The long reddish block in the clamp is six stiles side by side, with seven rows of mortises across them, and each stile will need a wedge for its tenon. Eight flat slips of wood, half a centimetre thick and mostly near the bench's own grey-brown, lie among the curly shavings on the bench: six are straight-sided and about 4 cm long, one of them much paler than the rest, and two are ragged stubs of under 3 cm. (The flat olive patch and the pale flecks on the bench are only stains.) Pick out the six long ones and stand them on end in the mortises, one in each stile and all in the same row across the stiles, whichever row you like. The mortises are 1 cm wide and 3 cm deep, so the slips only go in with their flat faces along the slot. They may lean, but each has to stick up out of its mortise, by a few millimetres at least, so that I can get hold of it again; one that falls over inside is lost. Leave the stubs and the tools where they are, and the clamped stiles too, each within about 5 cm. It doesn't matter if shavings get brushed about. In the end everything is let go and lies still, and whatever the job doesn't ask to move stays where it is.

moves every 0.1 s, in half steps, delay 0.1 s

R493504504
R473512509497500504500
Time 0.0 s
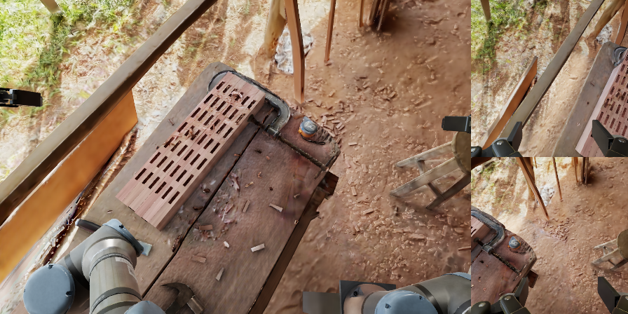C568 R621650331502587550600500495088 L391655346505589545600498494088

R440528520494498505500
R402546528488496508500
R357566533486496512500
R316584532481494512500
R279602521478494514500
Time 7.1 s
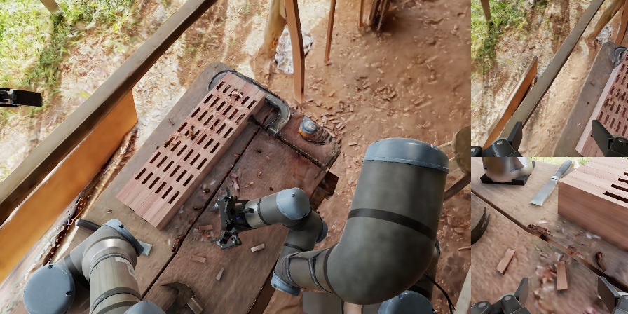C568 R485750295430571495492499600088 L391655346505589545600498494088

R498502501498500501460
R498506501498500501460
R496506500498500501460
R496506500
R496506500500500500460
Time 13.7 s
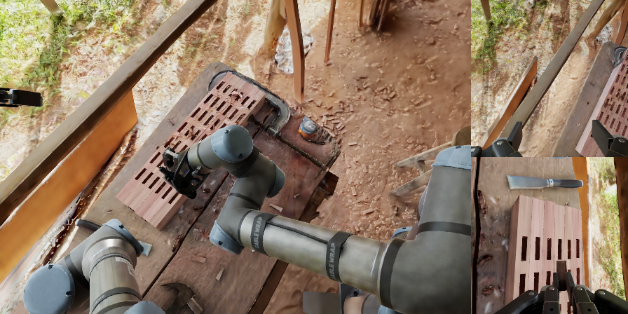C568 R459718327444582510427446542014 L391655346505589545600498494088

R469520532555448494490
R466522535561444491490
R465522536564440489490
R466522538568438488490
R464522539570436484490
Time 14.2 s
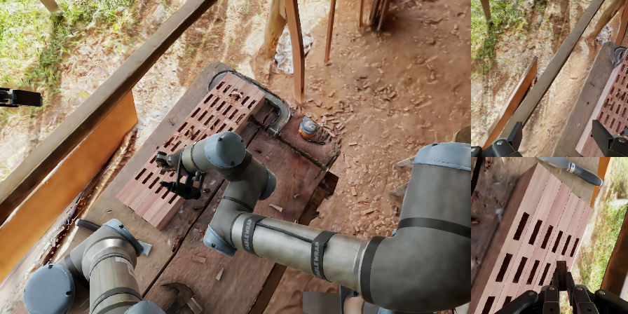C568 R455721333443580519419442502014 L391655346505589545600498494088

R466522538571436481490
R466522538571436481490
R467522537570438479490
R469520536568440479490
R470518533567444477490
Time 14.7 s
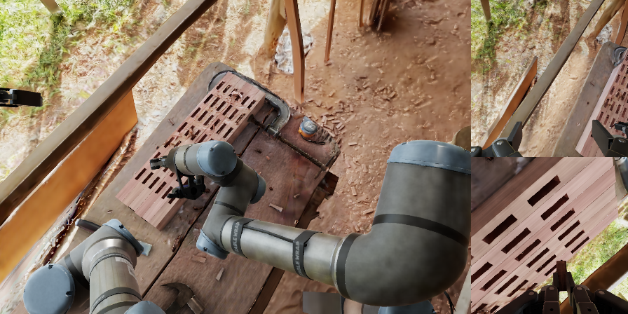C568 R450724339443577529421457456014 L391655346505589545600498494088

R474516532562448477490
R476516528558452477490
R479514524554456479490
R481512521546462481490
R484510517540468482490
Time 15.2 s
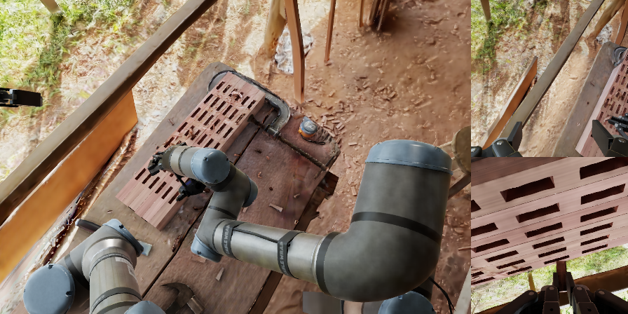C568 R446726343443573538433484428014 L391655346505589545600498494088

R487510514531474486490
R488508508524482490490
R491506505514488493490
R494504501509494495490
R496502500505496497490
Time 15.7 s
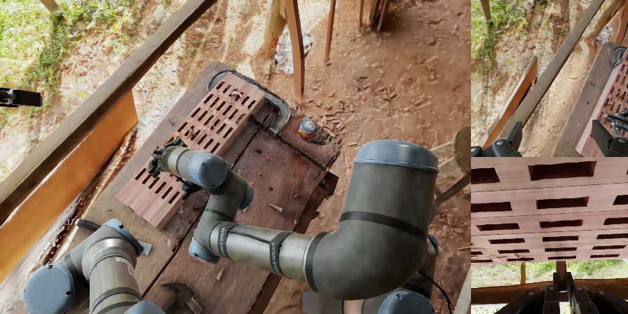C568 R445727345443571541440498420014 L391655346505589545600498494088

hold
hold
hold
hold
hold
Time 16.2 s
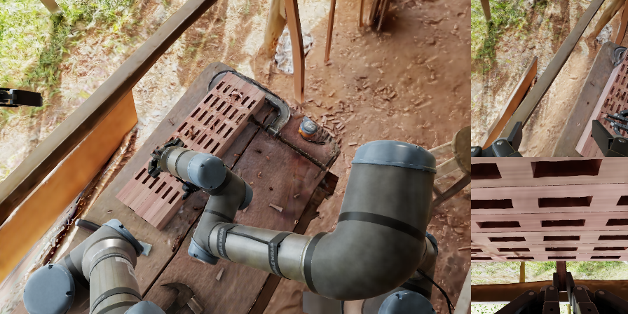C568 R445728345443571542441500419014 L391655346505589545600498494088

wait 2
R499504498
R496506497
R496508497
R497508499
R499508498
R500508500
R500508500
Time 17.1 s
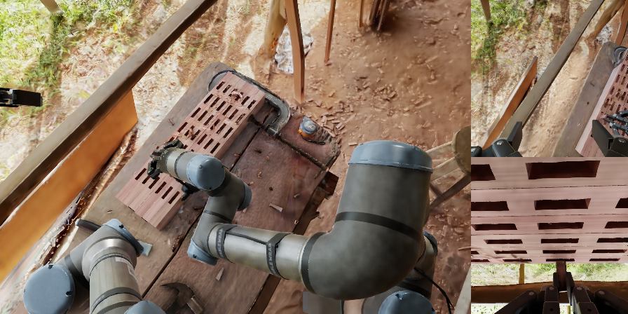C568 R444729345443570542441500419014 L391655346505589545600498494088

R500510500
R502510499
R502512499
R502512499
R503512501
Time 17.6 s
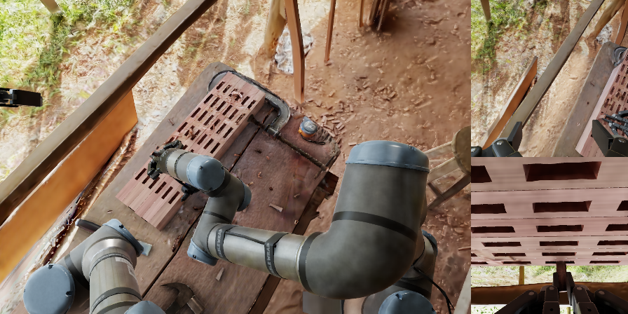C568 R444730345443570542441500419014 L391655346505589545600498494088

R503512501
R503512501
R503510501
R503510501
R503510501
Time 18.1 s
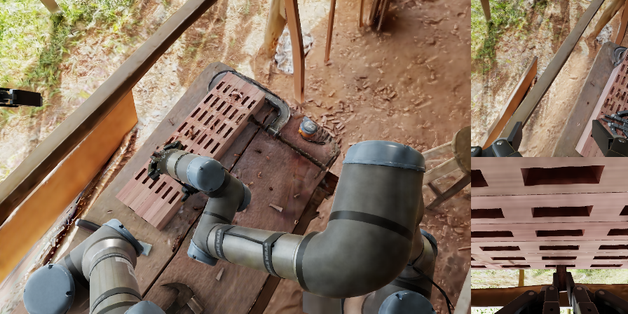C568 R444731345443570542441500419014 L391655346505589545600498494088

R503510501
R504510500
R504510500
R504510500
R503510501
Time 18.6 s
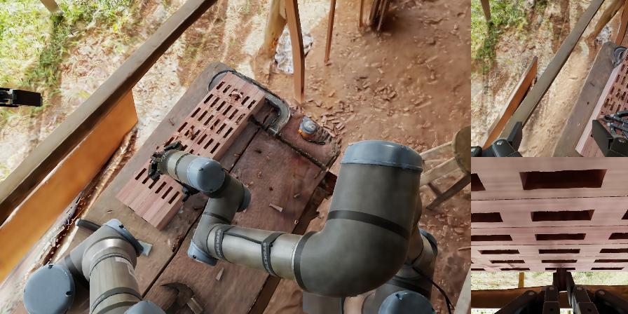C568 R444732345443570542441500419014 L391655346505589545600498494088

R503510501
R503508501
R503506501
R503504501
R503504501
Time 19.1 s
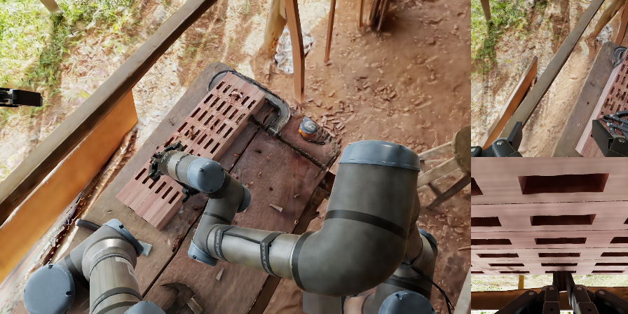C568 R444733345443570542441500419014 L391655346505589545600498494088

hold
hold
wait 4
R499498498500500500517
R499498498500500500517
R499498498500500500517
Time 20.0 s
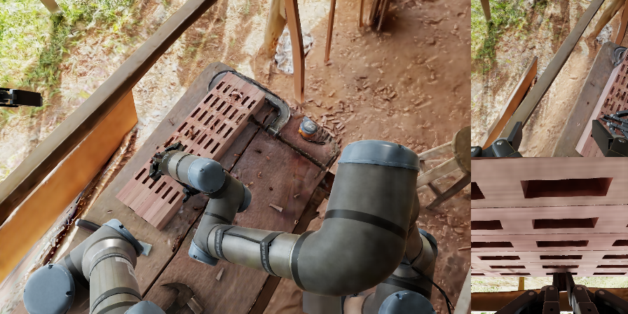C568 R444734345443571542441500419017 L391655346505589545600498494088

R499498498500500500517
R499478498500500500509
R499458498
R507426483491508505500
R515398468482518509500
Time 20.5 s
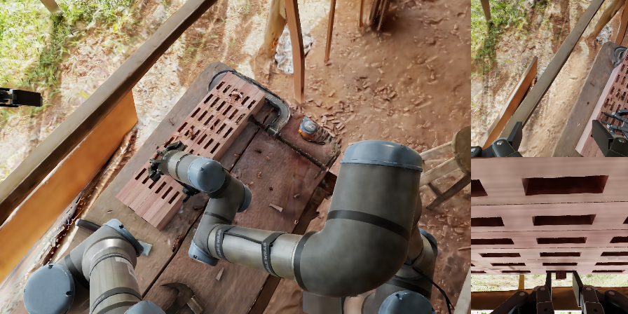C568 R445730344443571542440499420030 L391655346505589545600498494088

R526382446475526513500
R538378429469532514500
R545378416467536515500
R549382407465536516500
R552384401465538516500
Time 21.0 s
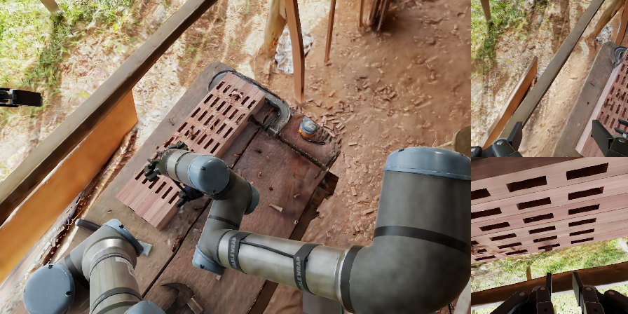C568 R449713335444573540430484430030 L391655346505589545600498494088

R554388396465538516500
R556390395465538516500
R557392392465538516500
R544418419475528513500
R530446444482520509500
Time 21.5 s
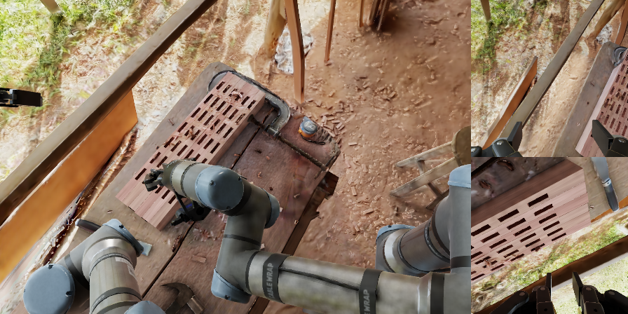C568 R457697320446575537420467450030 L391655346505589545600498494088

R518470468489512505500
R508486485495506503500
R504494494
R501496497
hold
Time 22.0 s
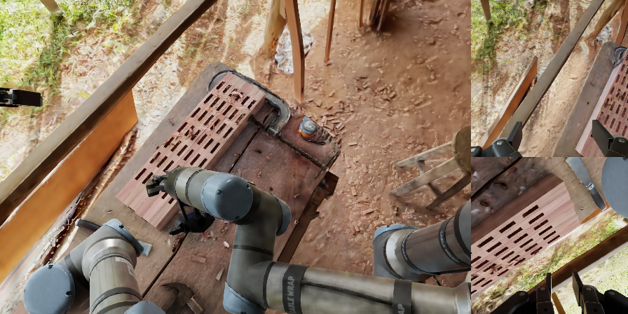C568 R459693316446576536419463455030 L391655346505589545600498494088

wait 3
R500502500
R499506498498502501500
R496514493496506505500
R495524489490512507500
R494536483485516510500
R491544478482522514500
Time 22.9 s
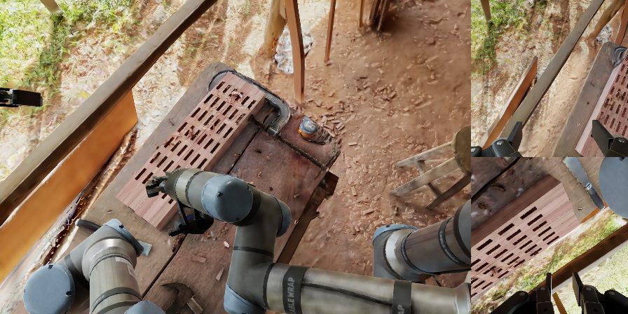C568 R459694315445575536418460459030 L391655346505589545600498494088

R490554472477526516500
R489562465473530518500
R491570460468534521500
R493576456464538523500
R495582451461542525500
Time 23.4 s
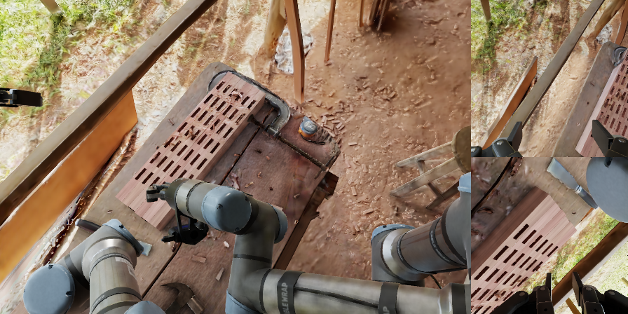C568 R457703310443575535418448477030 L391655346505589545600498494088

R498586447457546526500
R500590444454548528500
R504592442452552529500
R509592439450554530500
R513592437446554530500
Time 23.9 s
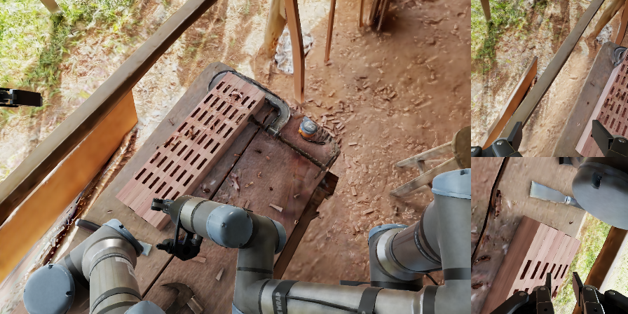C568 R457716302441574532425435511030 L391655346505589545600498494088

R519592436446556530500
R523590436444556531500
R528588436441556530500
R532584436440558528500
R538580438440558528500
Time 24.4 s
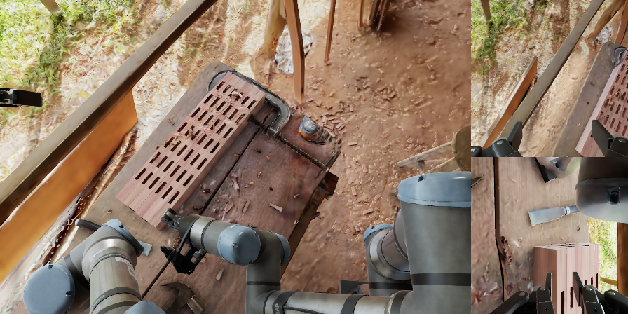C568 R460730291437573528447434553030 L391655346505589545600498494088

R540574439439558527500
R544570441439556527500
R548564444439556527500
R549558446440554524500
R550554449442552523500
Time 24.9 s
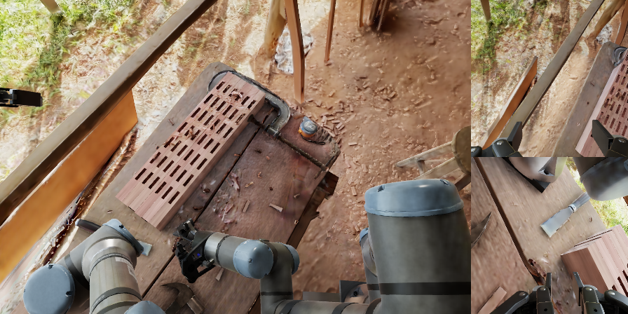C568 R466740284435572525473448581030 L391655346505589545600498494088

R551548451444550522500
R551542456445546519500
R550536458448544518500
R548532462450542517500
R545526465454538515500
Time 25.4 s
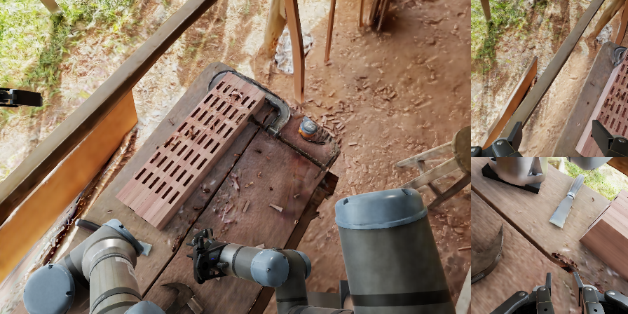C568 R473746277433571521500472596030 L391655346505589545600498494088

R541522470459536512500
R536518475463532510500
R533514476469526509500
R527512482472522507500
R522510486479518507500
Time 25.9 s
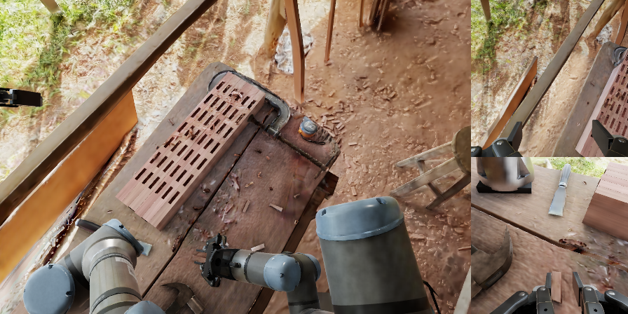C568 R479749272432571518519494598030 L391655346505589545600498494088

R517506489484512504500
R512504492490508503500
R507504496494504501500
R504502498
hold
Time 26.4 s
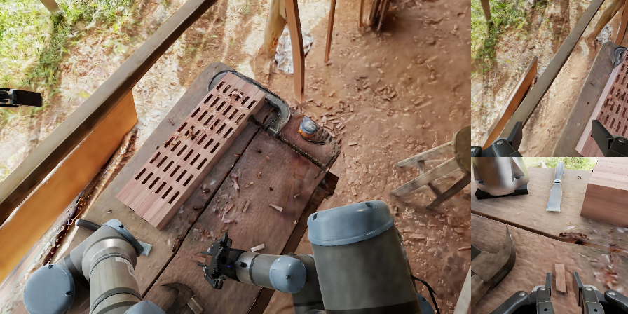C568 R480749271431571517523499597030 L391655346505589545600498494088

hold
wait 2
R500504500
R500506500
R497508499
R497508499
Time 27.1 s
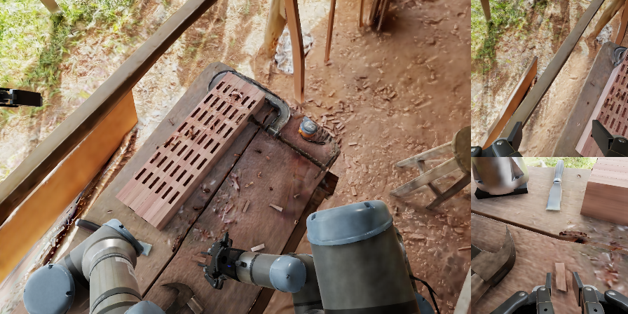C568 R481750271432571516523500597030 L391655346505589545600498494088

R496508500
R496506500
R493506499
R493506499
R493506499
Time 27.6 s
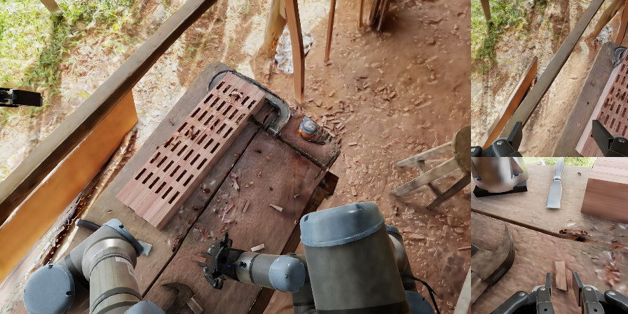C568 R480751271432571516523500597030 L391655346505589545600498494088

R496506500
R496506500
R496506500
R496504500
R496504500
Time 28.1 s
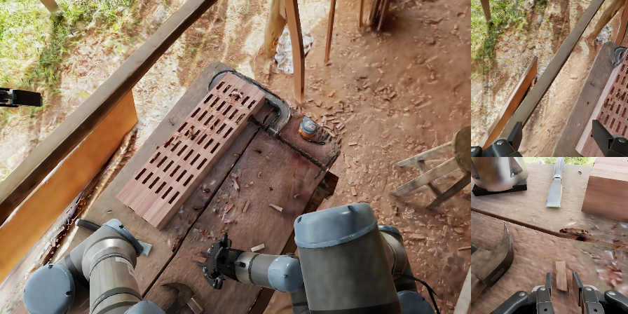C568 R480752271432571516523500597030 L391655346505589545600498494088

R497504499
hold
hold
hold
hold
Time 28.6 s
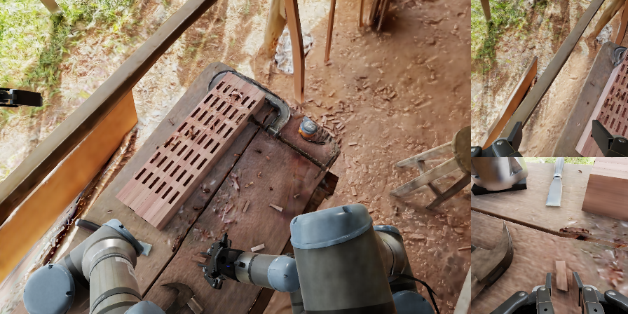C568 R480753271432571516523500597030 L391655346505589545600498494088

hold
hold
R497498499500500500470
R498498501500500500470
R500500500500500500470
hold
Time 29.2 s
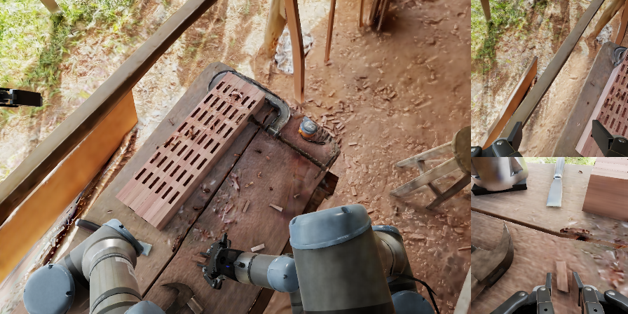C568 R480753271431571516523500597016 L391655346505589545600498494088

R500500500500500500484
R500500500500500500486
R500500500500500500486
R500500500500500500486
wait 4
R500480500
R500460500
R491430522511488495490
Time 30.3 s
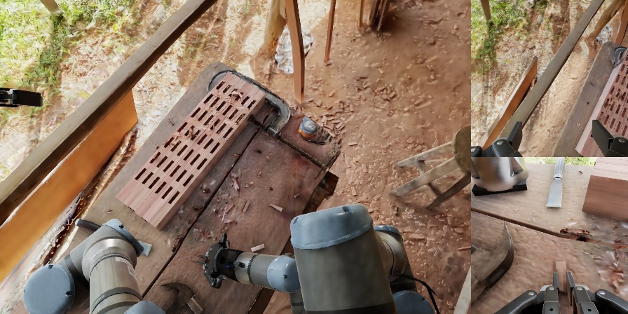C568 R479752271431571516523500597014 L391655346505589545600498494088

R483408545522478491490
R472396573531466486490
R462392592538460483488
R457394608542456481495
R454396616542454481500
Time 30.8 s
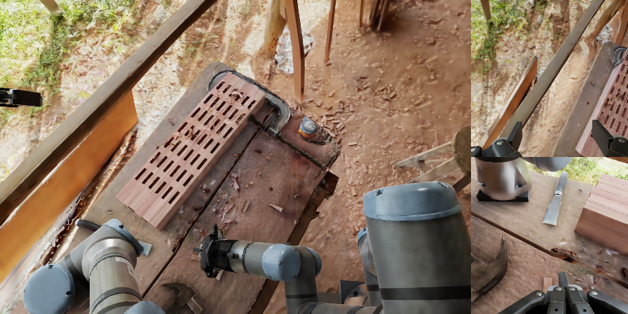C568 R475737282434573517506483598000 L391655346505589545600498494088

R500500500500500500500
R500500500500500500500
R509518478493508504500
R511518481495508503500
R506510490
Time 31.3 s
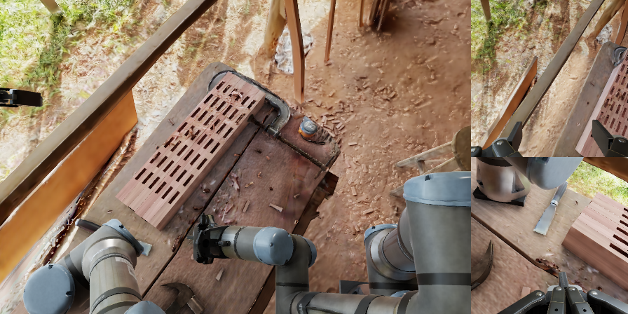C568 R473734284434573517502479598000 L391655346505589545600498494088

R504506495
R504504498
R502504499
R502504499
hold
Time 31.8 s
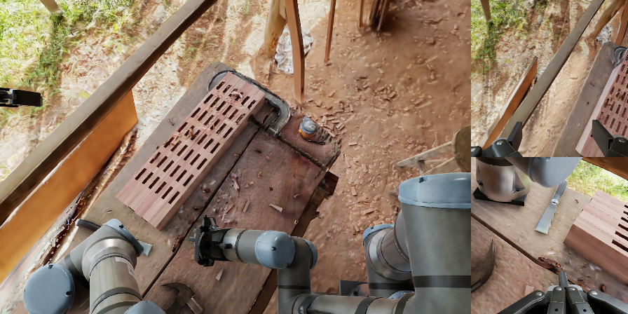C568 R474735284434573517504480598000 L391655346505589545600498494088

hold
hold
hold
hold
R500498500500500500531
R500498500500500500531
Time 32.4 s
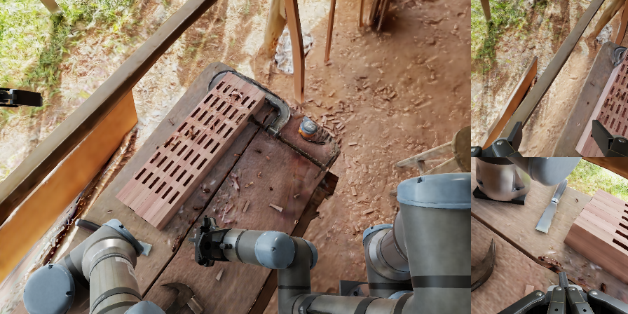C568 R474735283434573517504480598000 L391655346505589545600498494088

R500498500500500500531
R500498500500500500530
R500498500500500500516
hold
hold
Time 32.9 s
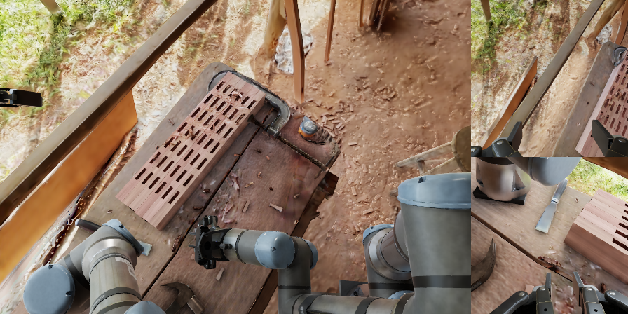C568 R474735283434573517504480598031 L391655346505589545600498494088

hold
R499508494496502502500
R503528480491506505500
R510554463483514506500
R523578443476520510500
R532586436471526513500
R539582435469526514500
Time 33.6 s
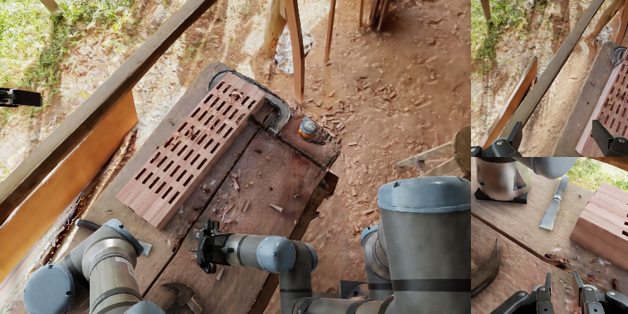C568 R475741279433572516510488599030 L391655346505589545600498494088

R536564448474522511500
R526544464481516507500
R519526479488510504500
R511514490494504501500
R506508495
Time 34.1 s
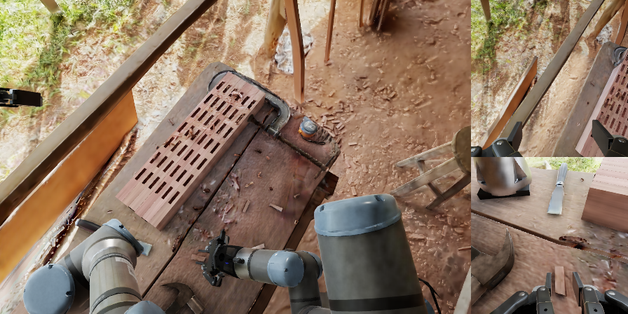C568 R479749272431571514520499598030 L391655346505589545600498494088

R504504498
R502504499
hold
hold
hold
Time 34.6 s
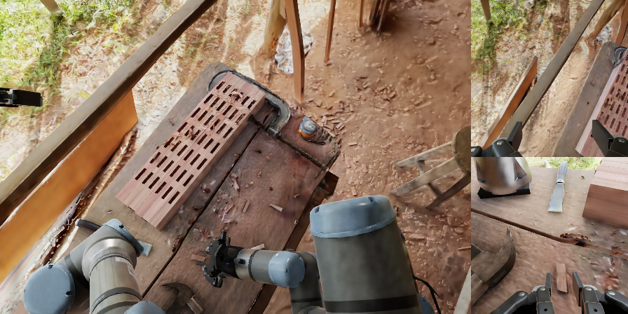C568 R480750272431571514519500598030 L391655346505589545600498494088

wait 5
R499502498
R497504499
R497506499
R497506499
R495506498
R495508498
R495508498
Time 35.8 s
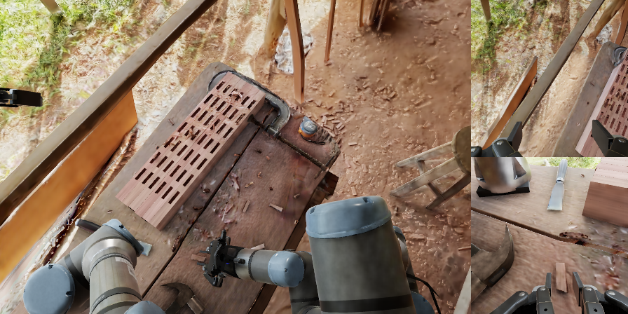C568 R479751272431571514520499598030 L391655346505589545600498494088

R495508498
R495508498
R496506500
R497506499
R497506499
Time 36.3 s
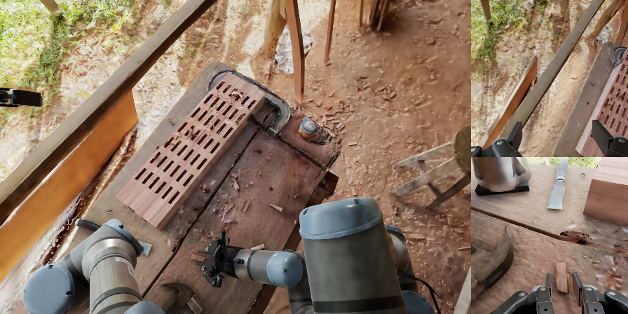C568 R479752272431571514519499598030 L391655346505589545600498494088

R497506499
R497506499
R497506499
R499504498
hold
